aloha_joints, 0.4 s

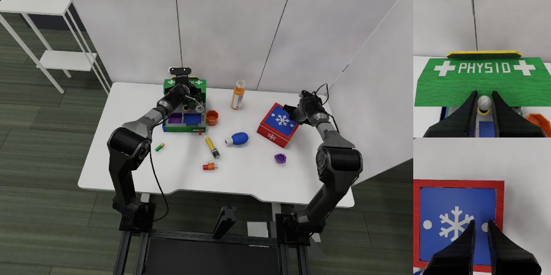R joints 2 109 -81 -11 48 39, 443 -323 133, 36 -12 -93, -49 -87 -8, 14. L joints -24 107 -86 39 36 -53, 502 175 208, 72 7 -69, 9 -100 0, 16. Camera -136 40 961, 48 2 -88, 8 -100 2
[-0.413, 1.870, -1.507, 0.672, 0.626, -0.917, 0.16, 0.031, 1.900, -1.409, -0.199, 0.840, 0.684, 0.14]

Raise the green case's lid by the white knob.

[-0.357, 1.996, -1.691, 0.667, 0.599, -0.866, 0.12, 0.031, 1.900, -1.409, -0.199, 0.840, 0.684, 0.14]
